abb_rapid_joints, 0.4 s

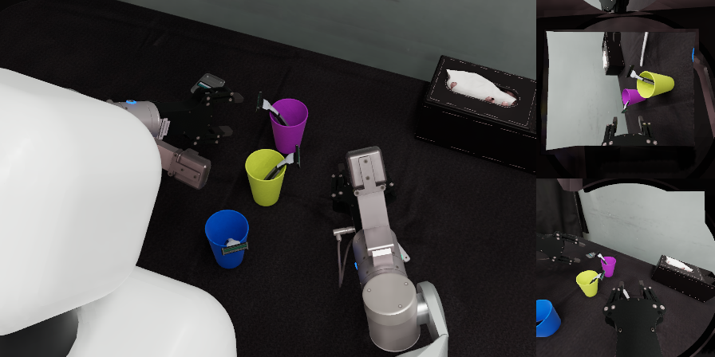R joints 1 37 -26 -111 22 15 -6, 499 -105 141, 88 44 -21, 47 -87 15, 34. L joints -30 48 50 -100 31 3 -18, 536 116 126, 72 -54 -42, -42 13 -90, 53. Camera -115 -229 938, 55 24 -80, 39 -92 0
T_ROB_R: MoveAbsJ [0.8,37.4,-26.4,-111.4,22.1,15.0,-5.8], vmax, fine, tool0;
T_ROB_R: g_MoveTo 34.4;
T_ROB_L: MoveAbsJ [-29.7,48.1,50.5,-99.6,31.3,3.0,-18.0], vmax, fine, tool0;
T_ROB_L: g_MoveTo 53.2;

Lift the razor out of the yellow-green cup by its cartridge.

T_ROB_R: MoveAbsJ [-0.1,37.3,-26.4,-116.6,23.9,20.1,-6.6], vmax, fine, tool0;
T_ROB_L: MoveAbsJ [-37.4,48.1,55.3,-98.7,41.0,-6.7,-22.6], vmax, fine, tool0;
T_ROB_L: g_MoveTo 52.8;
